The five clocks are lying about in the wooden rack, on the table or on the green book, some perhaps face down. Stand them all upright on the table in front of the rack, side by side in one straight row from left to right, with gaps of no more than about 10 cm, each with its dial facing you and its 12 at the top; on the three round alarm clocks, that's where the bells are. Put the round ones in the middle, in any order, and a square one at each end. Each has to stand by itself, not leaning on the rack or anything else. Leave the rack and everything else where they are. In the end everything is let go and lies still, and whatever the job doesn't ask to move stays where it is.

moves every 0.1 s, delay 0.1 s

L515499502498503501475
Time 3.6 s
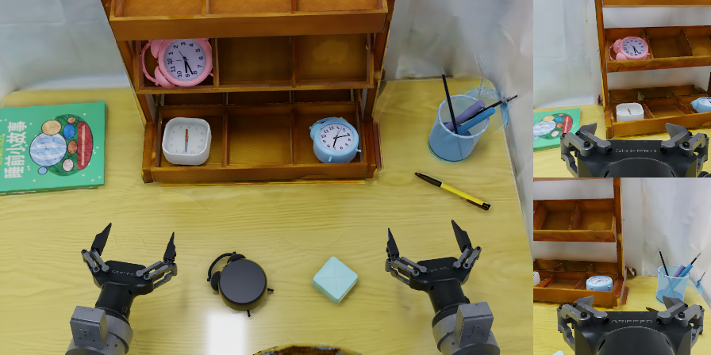C563 R561750359486529595599500515102e585726198 L451750357515529595599500485102e421723197

L530497505495507502474
L533493507496508502481
L533494504497508502495
L536500501495508503500
L534500501496507503500e487509524
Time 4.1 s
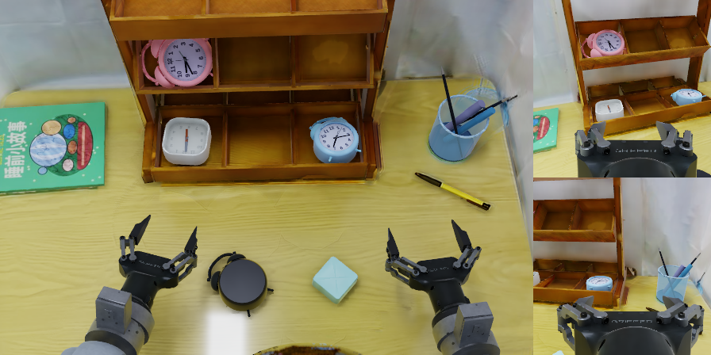C563 R561750359486529595599500515102e585726198 L467750358525539589596502472077e418727205

L533500499496507502500e486507523
L536506495495508502500
L533504496496508502500
L531508494496507502500
L531511491496507502500
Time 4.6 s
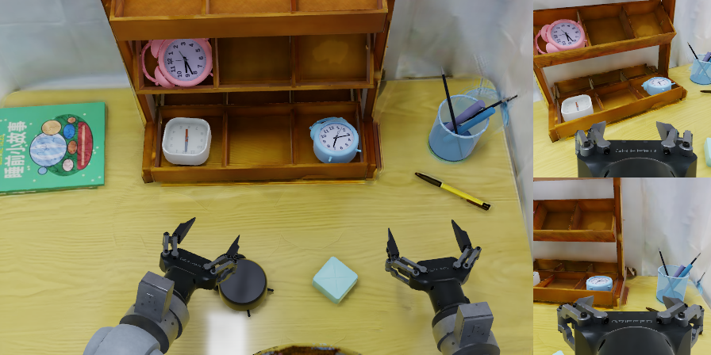C563 R561750359486529595599500515102e585726198 L484752356534546582591503460077e413731216

L530512490495507502500e491504519
L529513490496507502500e472498532
L529515488496507503500
L527516487496506503500
L526516486496506502500
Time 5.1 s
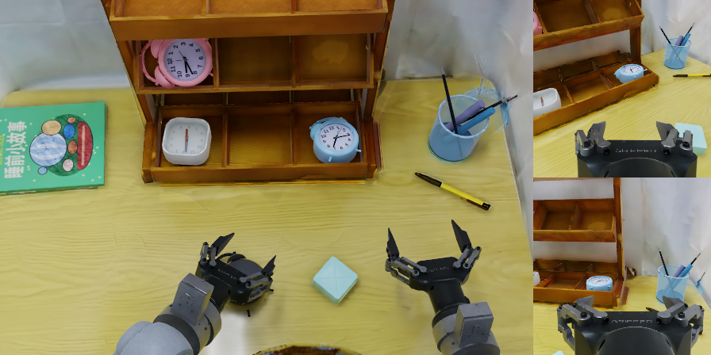C563 R561750359486529595599500515102e585726198 L499759350541554574586503449077e405731229

L527518484496507502500
L524518485496506502500e488497530
L523518485496505502500e492498527
L523518485497505502500
L521517485497505502500
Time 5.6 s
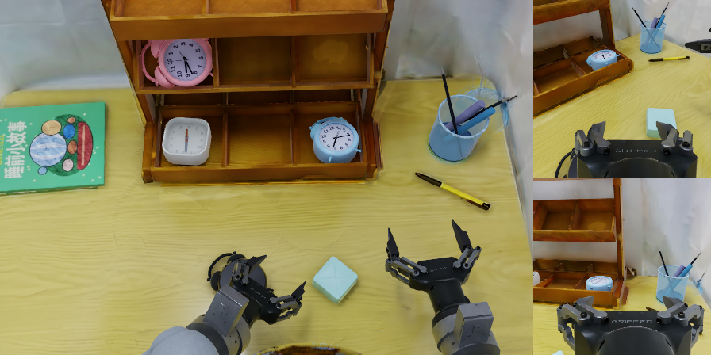C563 R561750359486529595599500515102e585726198 L512768341547560565580501441077e400730242

L512512491498503502500e496499517
L509509493499503501500
L510509493499503501500
L510510492
L509508494499501501500e495496519
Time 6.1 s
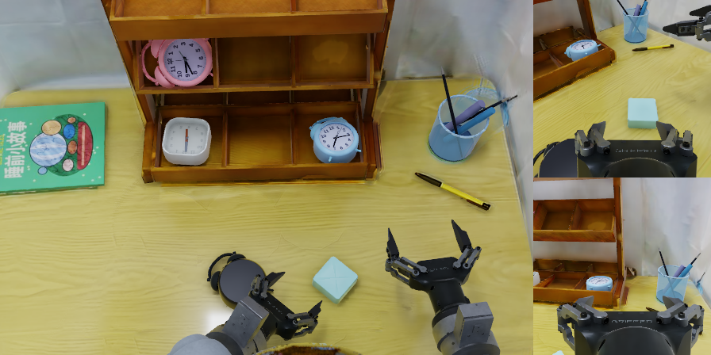C563 R561750359486529595599500515102e585726198 L518773337549562561577501437077e400731248

L506507495499501500500e491493524
L504504498500502501500
L504505496
L505504496499501500500e496496516
L505505496e494494520
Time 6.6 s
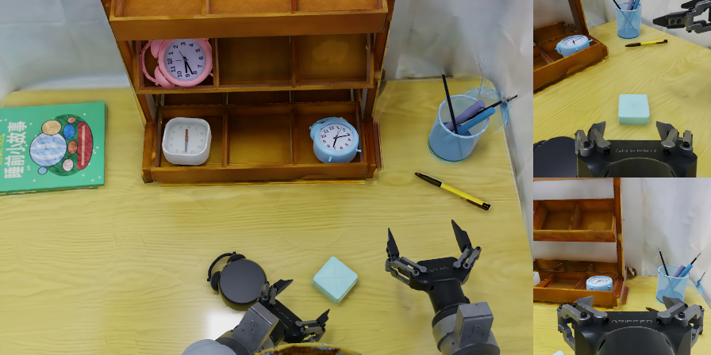C563 R561750359486529595599500515102e585726198 L521776334550564558576500435077e399730254

L502504499500501501500
L502503498
Le499498505
Le499498505
hold
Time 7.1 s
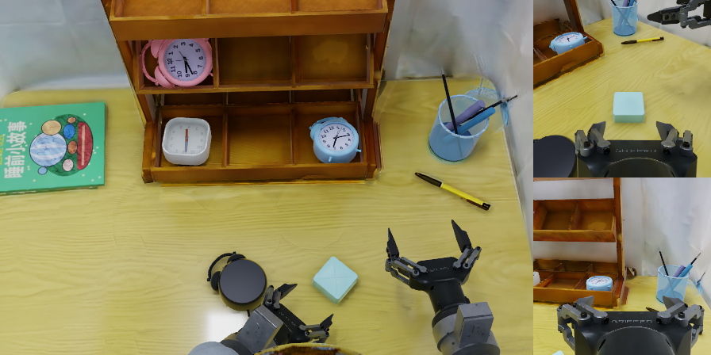C563 R561750359486529595599500515102e585726198 L522776333550564558575500434077e398729259

hold
hold
L504507508
L509514514
L512517515e509503522
L510515512e506499524
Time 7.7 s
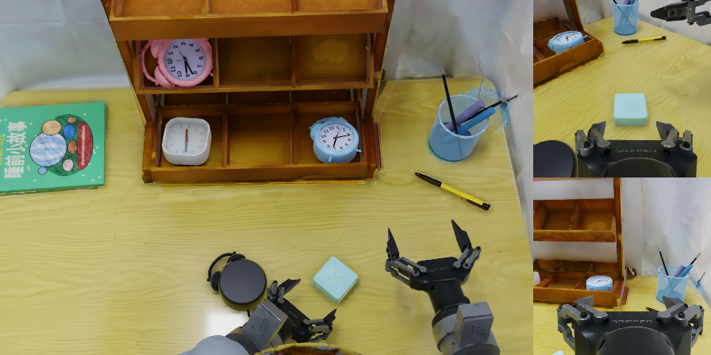C563 R561750359486529595599500515102e585726198 L525781337550564558576500434077e400729262

L507512511
L505507505
L505505504
L506505504e501496518
L505505505e500494521
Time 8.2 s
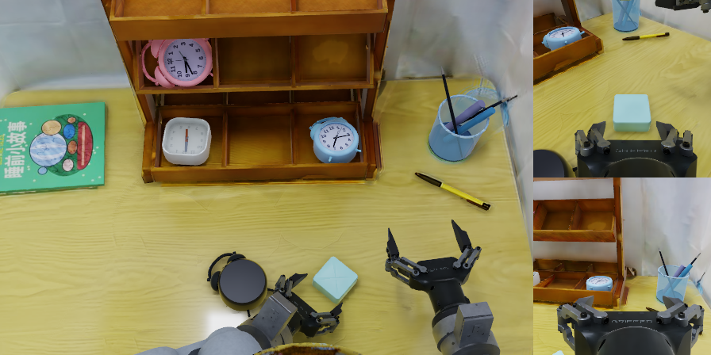C563 R561750359486529595599500515102e585726198 L528785341550564558576500435077e403730269

L503505505
L503506504
L505505504
L504504504e501495515
L503501502e500495514
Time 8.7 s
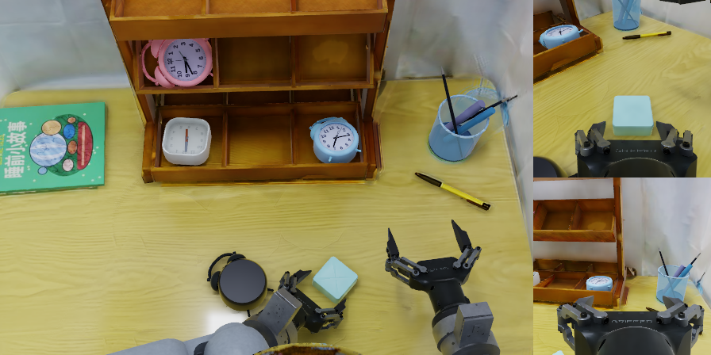C563 R561750359486529595599500515102e585726198 L529787343550564558576500435077e403729274

hold
hold
hold
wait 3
L500500500500500500460
L500500500500500500460
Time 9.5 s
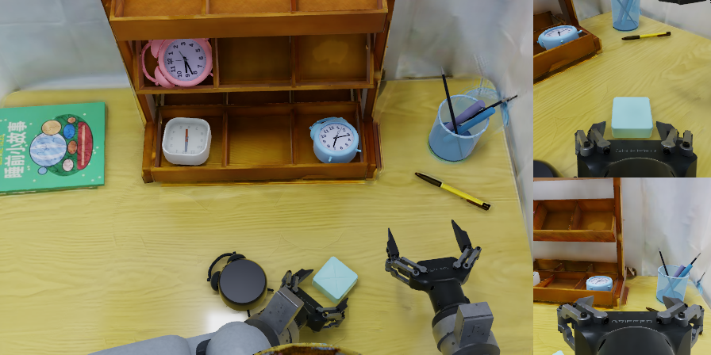C563 R561750359486529595599500515102e585726198 L529787343550564558575500434066e403728277

L500500500500500500460
L500500500500500500460
L500500500500500500460
L500500500500500500460
hold
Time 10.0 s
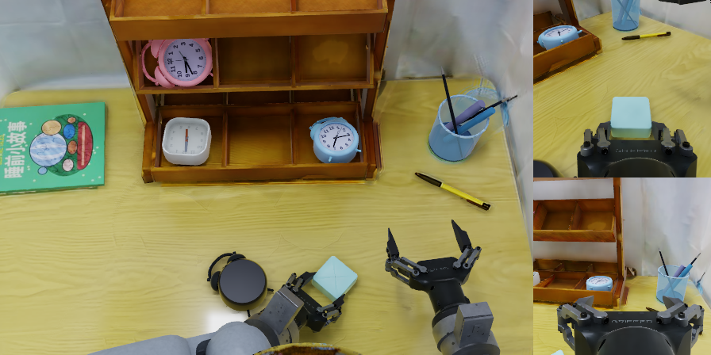C563 R561750359486529595599500515102e586726199 L529787343550564558575500434060e403727277

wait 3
R482489501503494504474 L500490500
R463478502506487507474 L500479501500501500490
R459475504507485508481 L499469508500508496490
R462476504506485508495 L497466514501514493490e469463523
R467481504506486508500e517505517 L491469520502514493490e468458524
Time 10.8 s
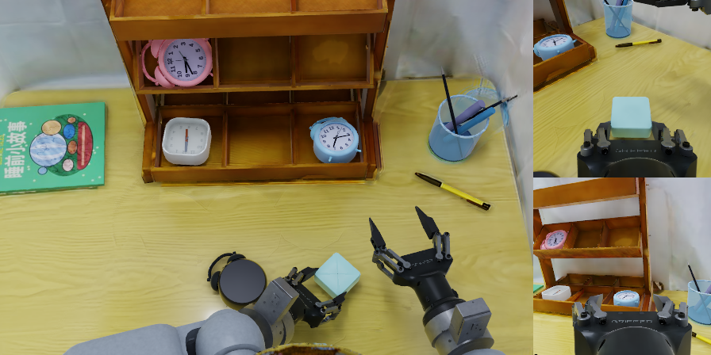C563 R546741360464518592593510534077e590727203 L528778345559562551568496427060e398721280

R470482504507486508500 L494473516501515493490
R474488503507485508500 L494477515500515494490
R477489504507485508500 L492478517500514494490
R482494505506486508500 L492477519501513494490
R485495505506486508500 L491478520501513494490
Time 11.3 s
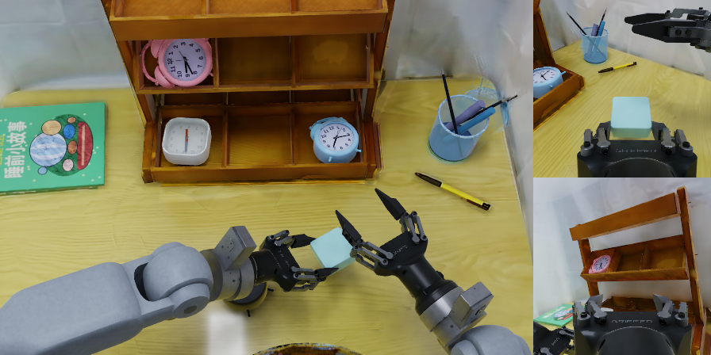C563 R532732361439499580578518560077e596730214 L526765351578554531544488411060e388705289

R489499505506486508500 L492478519501514493490
R492501505506486508500 L491478521501514493490
R496504506506486508500 L490478521501514494490
R500506507506486508500 L491477522501514494490
R504510507506486507500 L492477521501515493490
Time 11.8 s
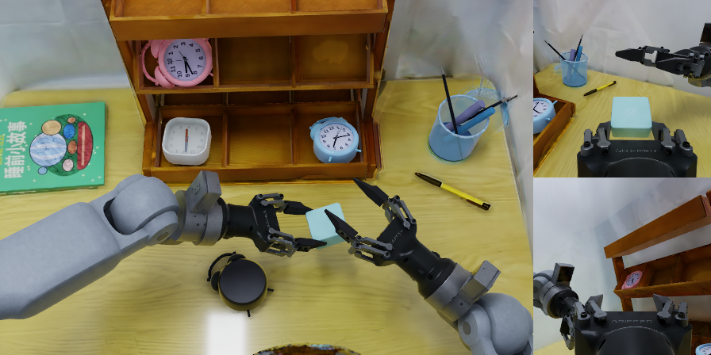C563 R527731362422478559556520581077e599735230 L523752358590543507515484402060e389698297

R507513507506486507500 L491477522501515493490
R510514508505488507500 L491480522501513494490
R511514509503490506500 L493483520500511495490
R509512507503492505500 L494487515500509496490
R505507505502496503500 L496492511500504498490
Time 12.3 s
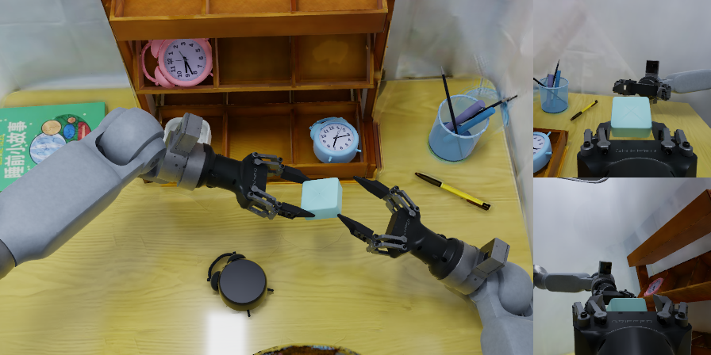C563 R532736363415464538534516593077e599738248 L520742365593532484489484402060e397696307

R504506504501497502500 L497494508500503498490
R504505502501496502500e508496517 L499491505500505497490
R505505503501497502500e510494517 L499491507500505497490
R504507501501497501500 L498492507501504498490
R503506501501497501500 L499493506501504498490
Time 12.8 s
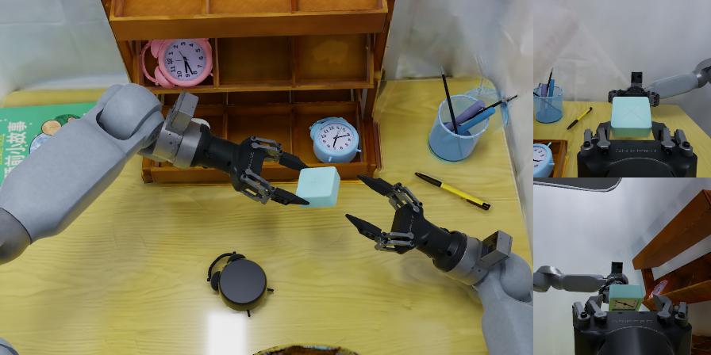C563 R534738364414460532528515595077e600737257 L518739368593529477481485403060e402696312

R503504503501497502500 L499493505500504498490
R503503503501497502500e506495516 L499493505500504498490
R502503502e511493512 L499495505
R501504500 L500497503
L501498501
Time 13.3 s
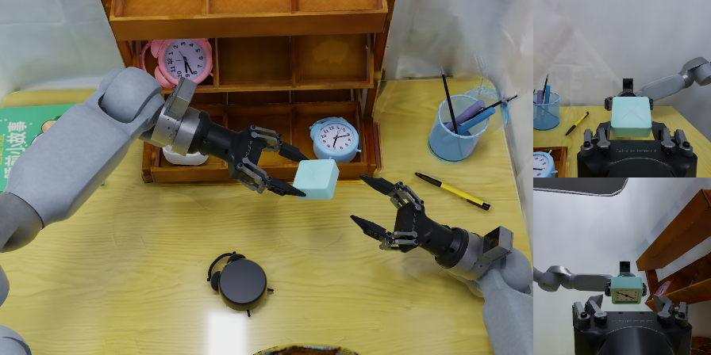C563 R535740364414458528524515596077e601736262 L517737370592527473476485404060e406695315

L501498500
L501498500
L501498499
L501498500
hold
hold
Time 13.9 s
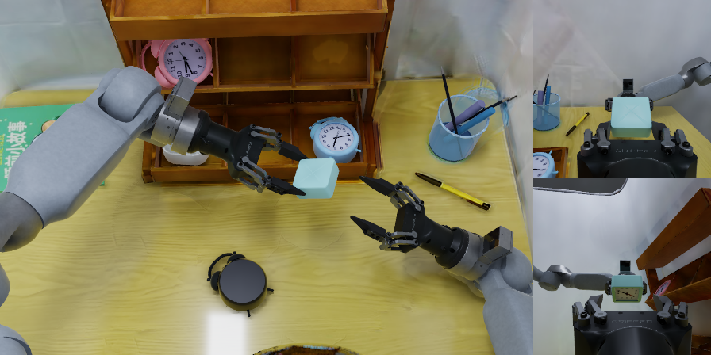C563 R535740365414458528524515596077e602736262 L518737370592527472476485404060e406695315

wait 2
R491495503
R482491507501501501500
R485492503
R485493502
R485493504e506496506
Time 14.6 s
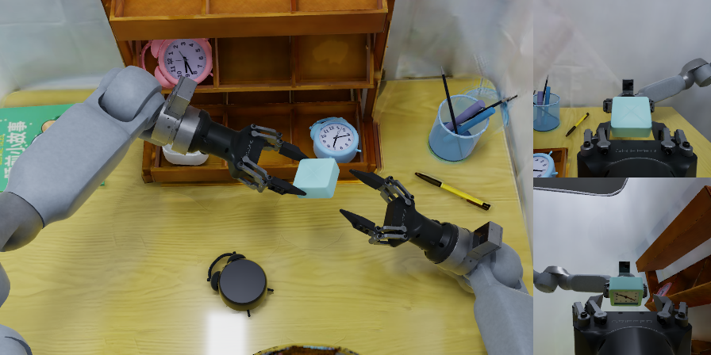C563 R530738367414457529526514596077e601736263 L518736370592527472476485404060e406695315

R483491503e507495507
R490496500
R493497500
R493496502
R492495501
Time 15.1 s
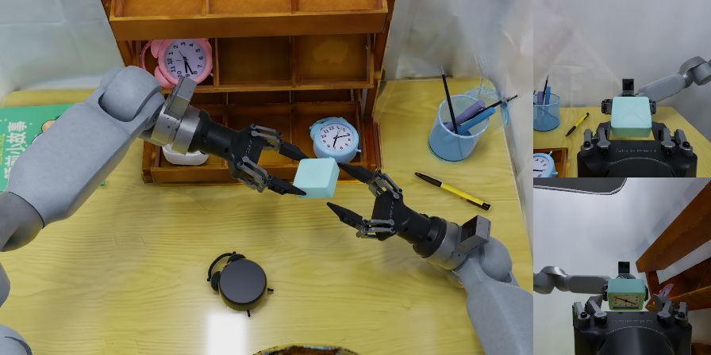C563 R525735369414457529525514596077e602735265 L518736370592527472476485404060e406695315

R491495501e504497505
R491496501e505496506
R492497500
R494497501
R496498500
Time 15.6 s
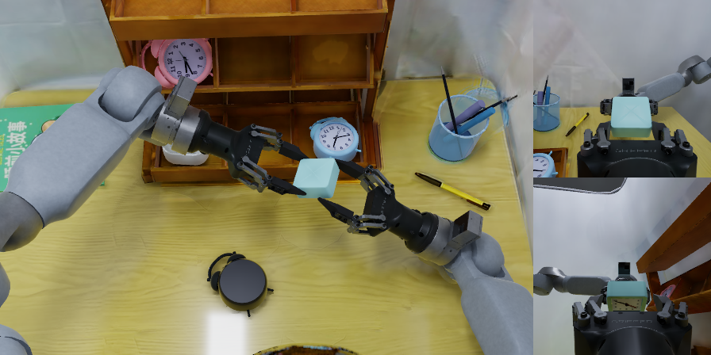C563 R522733370414457529525514596077e603735266 L518736370592527472476485404060e406695315

R498499499
R498500499
hold
R498500499
hold
hold
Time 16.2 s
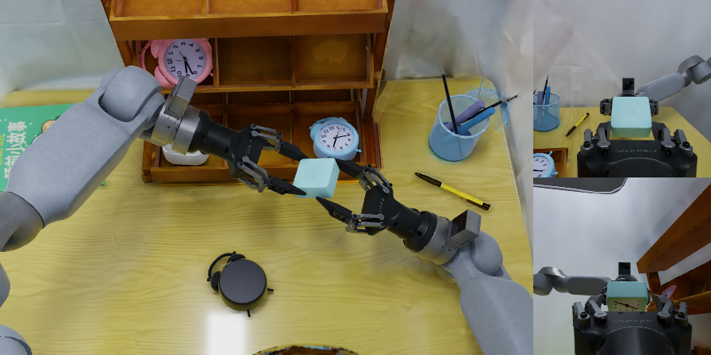C563 R521733370414457529525514596077e603735266 L518736370592527472476485404060e406695315

hold
R500500500500500501460
R500500500500500501460
R501500501500500500460
R501499500500500500460
R501499500500500500460
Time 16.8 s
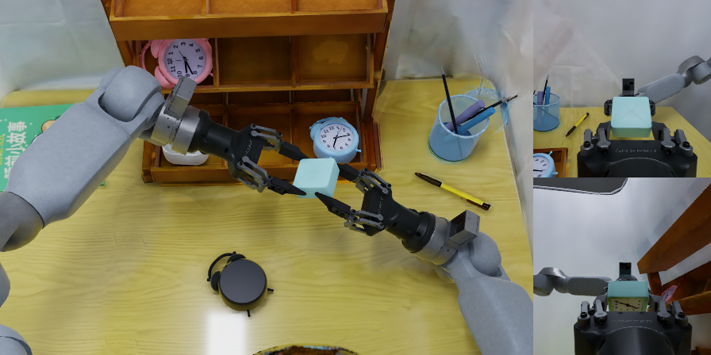C563 R521733369415456528525514596060e602735266 L518736370592527472476485404060e406695315

R501500500500500500460
hold
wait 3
L500501499500500500517
L500501499500500500517
L500501500500500500515
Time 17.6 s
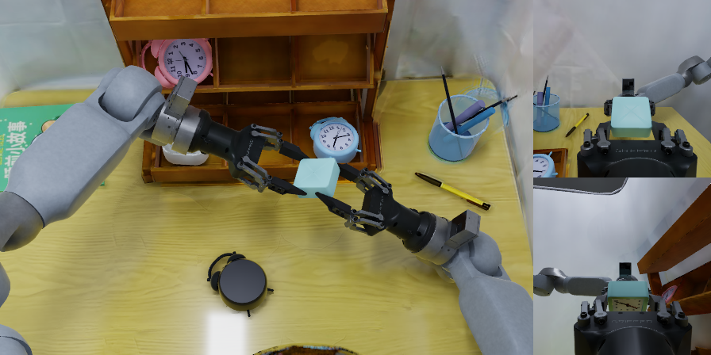C563 R521733369415456528525514596060e603735266 L518736370592527472475486404070e406695315

L500501500500500500505
hold
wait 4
L492498502
L484495505
R504507501495505496490 L474492510500497500500
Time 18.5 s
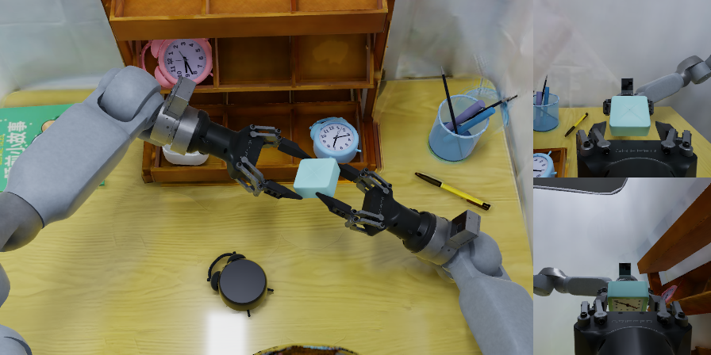C563 R521733369415456528525514596060e604734264 L515736370592527472475485404075e404694314

R509514502491510491490 L470490512500495500500
R512516496490511490490 L477493508500490502500
R511514495491511490490 L488494504501486503500
R509514495491511490490 L493494498501486502500
R509514496491511491490 L494494496500486502500
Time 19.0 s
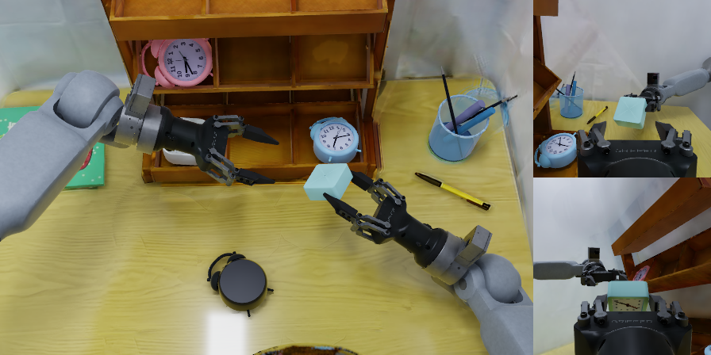C563 R527742372418479553548524584060e614729252 L504733376595530492496486401075e392692305

R509514495490511491490 L493495497500485502500
R509514495490511490490 L494494497501486502500
R509513496491511490490 L499496495501493501500
R509513496491511491490 L502496495
R509513496490511491490 L501499498
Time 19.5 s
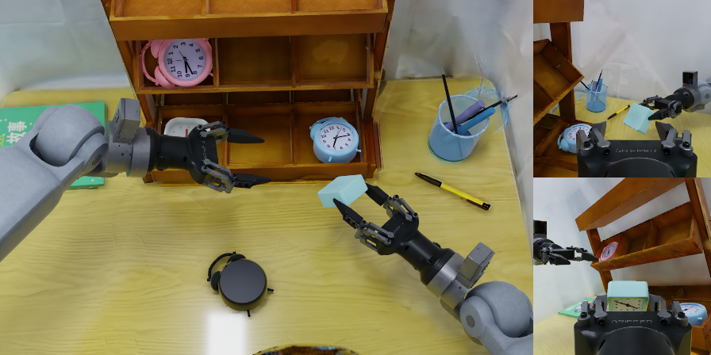C563 R534751372431504572570528566060e621722240 L502732375594533510515487402075e382690295

R509513496490511490490
R508512497491511490490
R508512497491511491490
R508513498490511491490
R508513498490511491490
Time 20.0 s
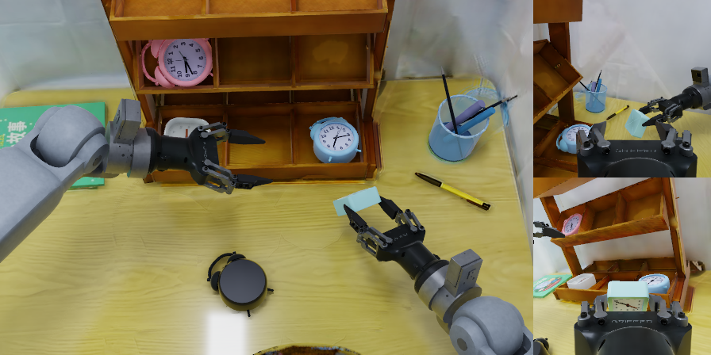C563 R540760372452531582587523543060e622720235 L502732375594533510515487402075e382690295

R507512498491511491490
R506513498491511491490
R506512499491511491490
R506510500491512491490
R506511500491512492490
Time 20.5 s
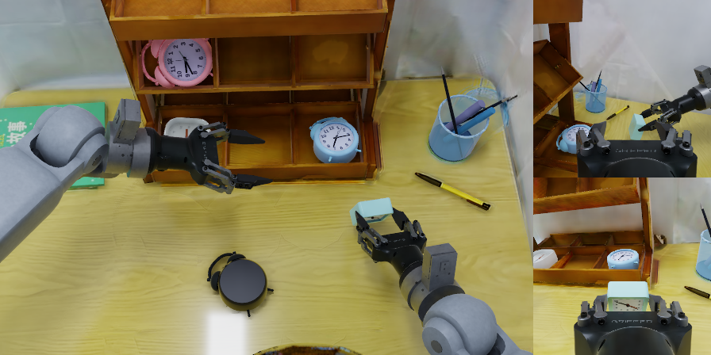C563 R547769372479553582598511518060e616725236 L502732375594533510515487402075e382690295

R505512500491511492490e481517517
R504513501494508494490e492509519
R500511502497504496490
R501513500497503498490
R500510500497502498490e503499513
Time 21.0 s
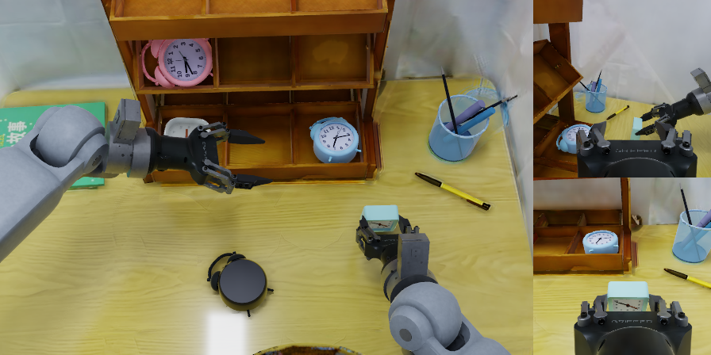C563 R550775372496563578600502504060e610731242 L502732375594533510515487402075e382690295

R500507500498502498490e510495516
R500505501
R499507500
R500508500
R500508500e511492511
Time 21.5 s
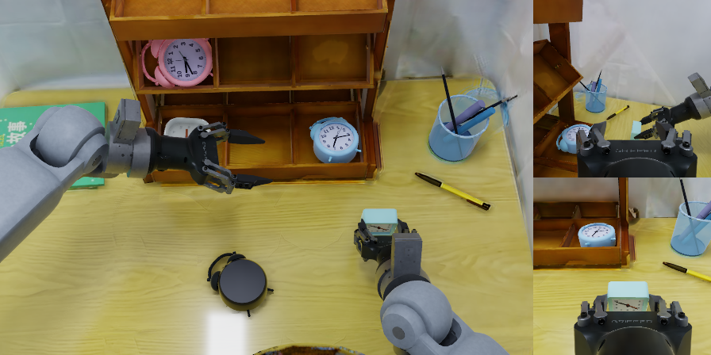C563 R550779372498564576600501502060e612730246 L502732375594533510515487402075e382690295

R499505500e513491513
hold
hold
hold
hold
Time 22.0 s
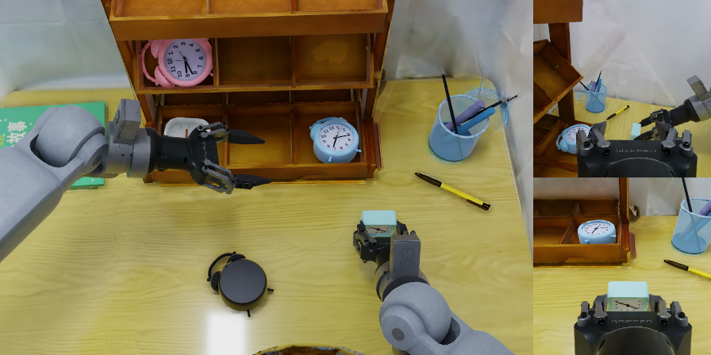C563 R550780372498564576600501502060e615729248 L502732375594533510515487402075e382690295

R500500500500500500517
R500500500500500500517
R500500500500500500515
R500501500500500500505
hold
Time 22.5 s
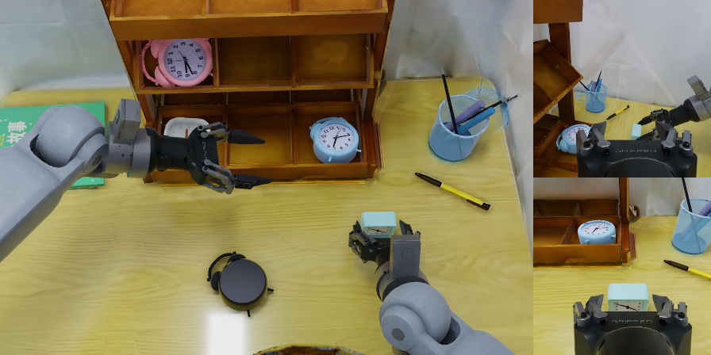C563 R550780372498564577600501502076e615728248 L502732375594533510515487402075e382690295

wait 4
R500493492
R500487485
R499479474
R500473467e520481488
R491476466500497501500e521480493
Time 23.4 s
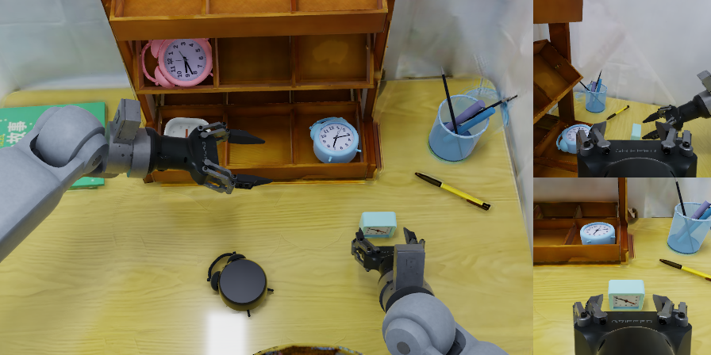C563 R551773363499564576600500501076e618725245 L502732375594533510515487402075e382690295

R482482469500494500500
R483489475499494500500
R477497481499492501500
R470503485500490500500
R468506485499489500500e504497511
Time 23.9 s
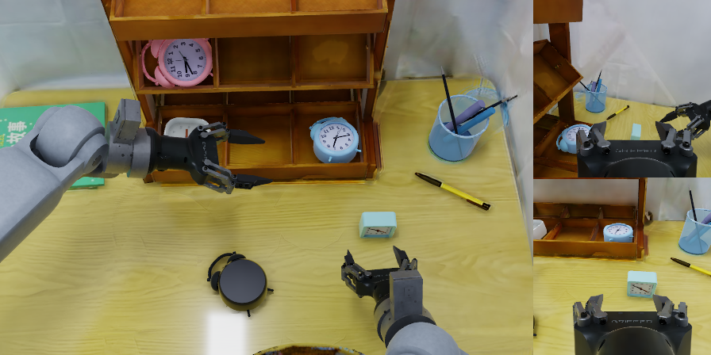C563 R540768352489564576599500514076e624720243 L502732375594533510515487402075e382690295

R467506486499489501500e504497515
R467505488500489500500
R468506487500489500500
R467506487500489500500
R467506487500489500500
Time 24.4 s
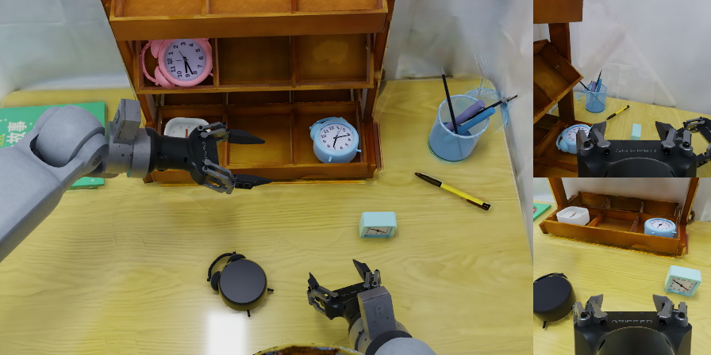C563 R524771345474565572594500533076e623720249 L502732375594533510515487402075e382690295

R467505487500489500500e498502517
R468506487500489500500e498502520
R467506488500489500500
R470506489500490500500
R481502493500494501500
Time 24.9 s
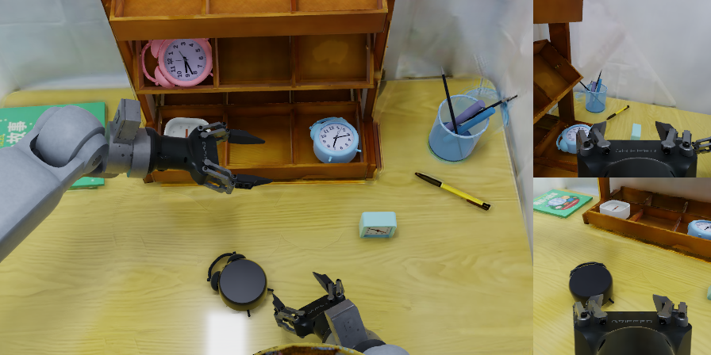C563 R507774339461564566586501551076e622722255 L502732375594533510515487402075e382690295

R485502494500495500500e499499516
R484502494500495500500e499499519
R485502495500495500500
R487502496500496500500
R489502497500497500500
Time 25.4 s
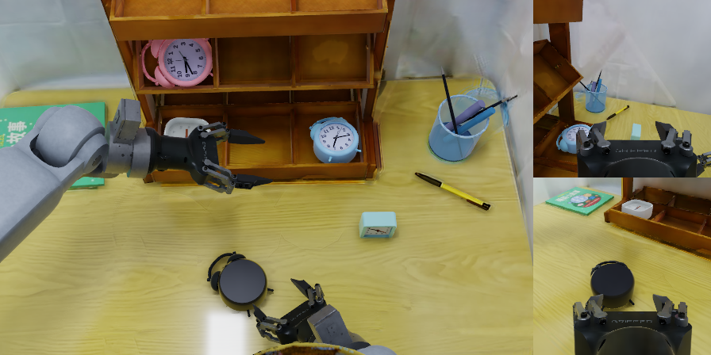C563 R500775336455564562582501558076e621722261 L502732375594533510515487402075e382690295

R491502497500497500500e500498514
R492501497e501496516
R494501498500498500500
R493501497500497500500
R493500498
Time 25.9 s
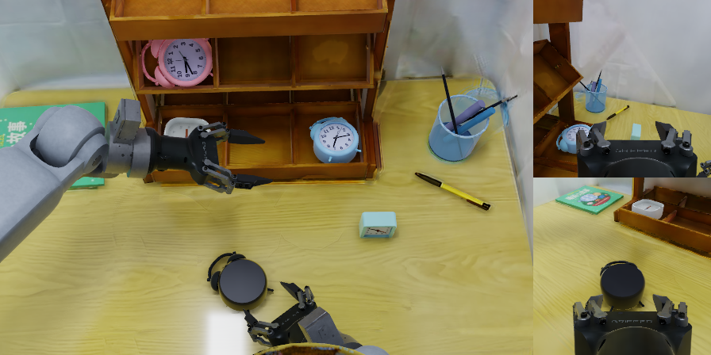C563 R497776335453565560579501561076e620722266 L502732375594533510515487402075e382690295

R495500498
R498500499e501497508
Re502496508
hold
hold
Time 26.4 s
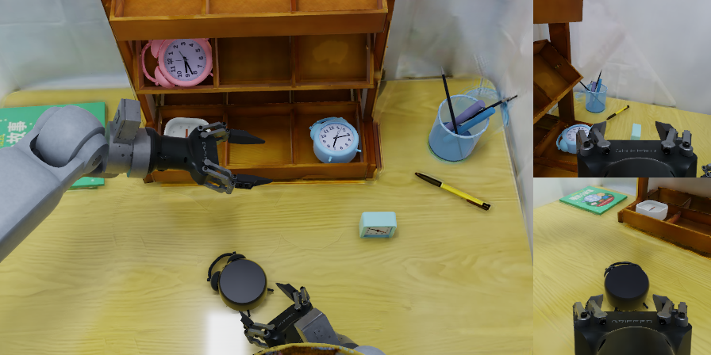C563 R495776334452564560578501562076e619722268 L502732375594533510515487402075e382690295

hold
R495507507499500500526
R490515513499500500526
R492509511500500500518
R493508510500500500505e494501515
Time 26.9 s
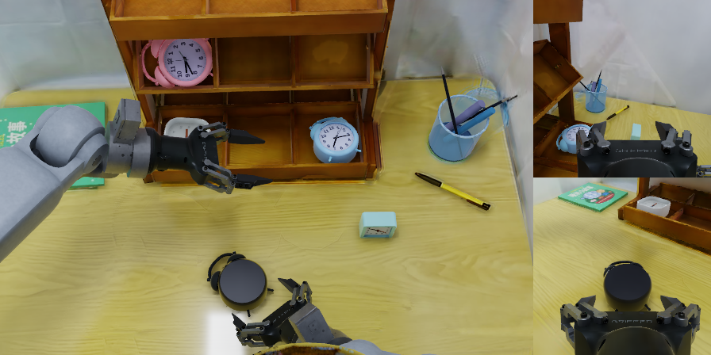C563 R493780337452565559578501562101e617723270 L502732375594533510515487402075e382690295

R491509511e493500517
R491510511
R494506505
R495505504
R494505505
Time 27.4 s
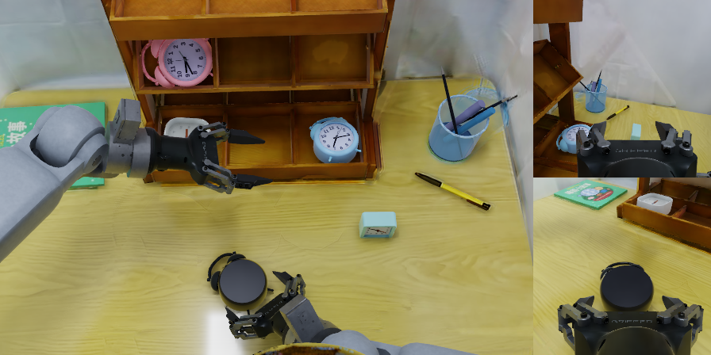C563 R490784341452565559578501562101e614724275 L502732375594533510515487402075e382690295

R494504505e496498513
R495504505e497497514
R495504506
R495504504
R495503503
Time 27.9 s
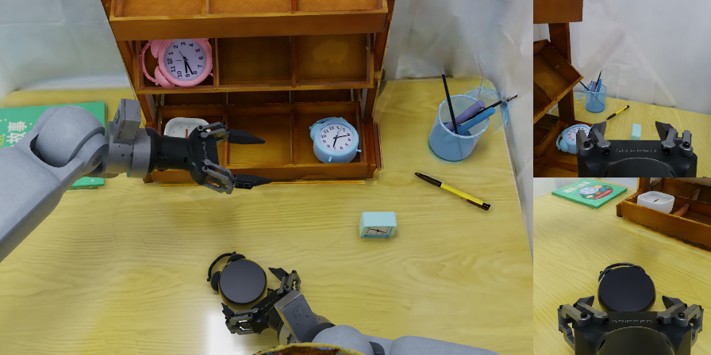C563 R488786344452565559578501562101e612724279 L502732375594533510515487402075e382690295

R497502502
R498500501
R498499500
R498499500
R498499500
hold
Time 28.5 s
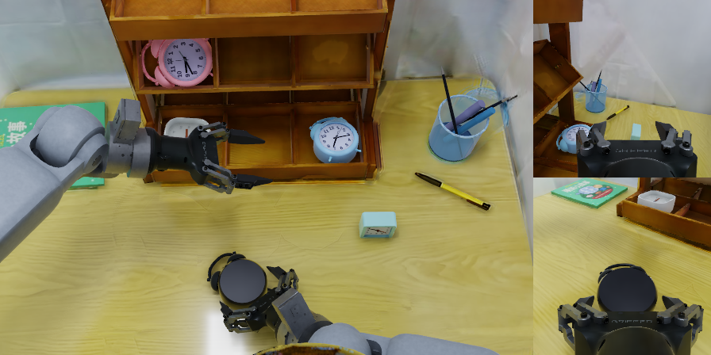C563 R488787344452565559578501562101e612725279 L502732375594533510515487402075e382690295

hold
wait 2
R500500500500500500460
R500500500500500500460
R500500500500500500460
R500500500500500500460
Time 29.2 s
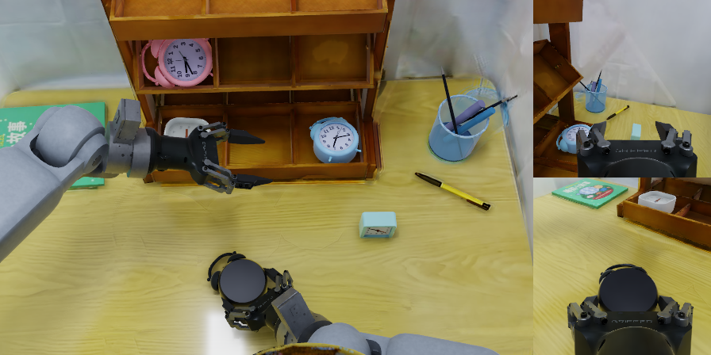C563 R488786344452565559578501562086e612725279 L502732375594533510515487402075e382690295

R500500500500500500460
R500500500500500500460
hold
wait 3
R500490500 L500500500500500500527
R500480501501499501490 L500500500500500500527
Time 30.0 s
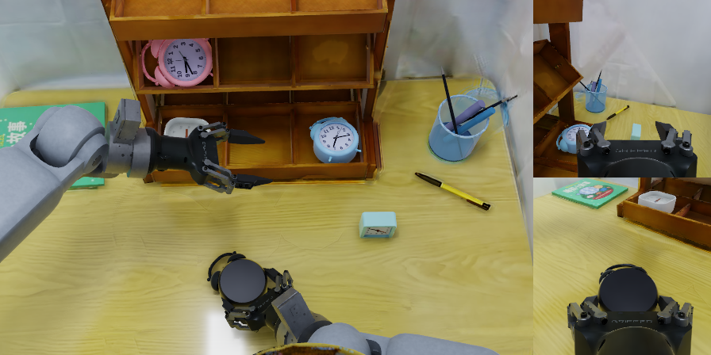C563 R488786344452566558578501562086e613723279 L502732375594533510515487402082e382690295

R499469508502497508490 L500500500500500500519
R499467513503496514490 L500500500500500500505
R503469518504496516490
R503473517503495516490
R504475519504496516490
